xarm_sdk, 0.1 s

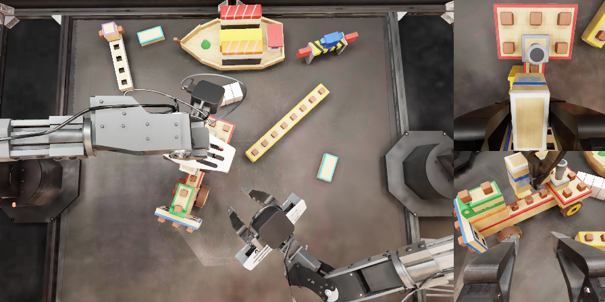R -54 -5 144, 59 63 -51, 71 -70 -4, 35. L 31 81 134, -1 1 -100, -34 -94 0, 31. Camera -29 15 697, 13 0 -99, -1 -100 0
right.set_servo_cartesian([-53.7, -4.9, 144.2, -175.1, -59.4, 41.4])
right.set_gripper_position(500)
left.set_servo_cartesian([30.7, 81.1, 134.2, -179.9, 0.5, -19.9])
left.set_gripper_position(446)

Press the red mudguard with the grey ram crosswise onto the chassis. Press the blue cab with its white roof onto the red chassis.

right.set_servo_cartesian([-44.2, -5.5, 130.0, -179.4, -59.7, 44.2])
right.set_gripper_position(505)
left.set_servo_cartesian([28.6, 77.2, 130.6, -180.3, -0.1, -20.2])
left.set_gripper_position(0)
